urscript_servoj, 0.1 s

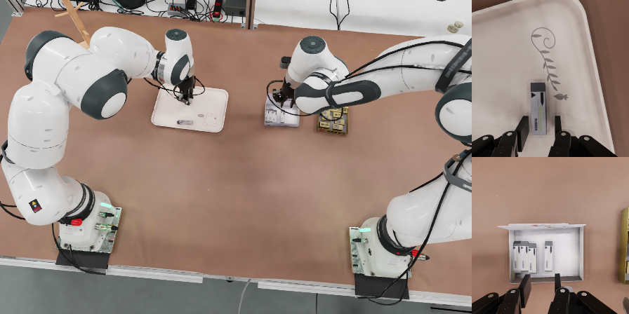R joints 4 17 34 -125 -21 144 54, 461 -167 124, 12 0 -99, 2 -100 0, 33. L joints -51 35 22 -115 -21 144 -88, 519 242 17, -1 0 -100, 96 -27 -1, 34. Camera -210 -8 1085, 41 2 -91, 9 -100 2
servoj([0.0655, 0.2961, 0.5992, -2.1872, -0.3670, 2.5175, 0.9343]) # right
rq_move(158) # right
servoj([-0.8970, 0.6055, 0.3895, -2.0116, -0.3737, 2.5147, -1.5385]) # left
rq_move(156) # left

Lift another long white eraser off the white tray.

rq_move(157) # right
servoj([-0.8978, 0.5954, 0.3914, -2.0168, -0.3712, 2.5029, -1.5385]) # left
rq_move(255) # left
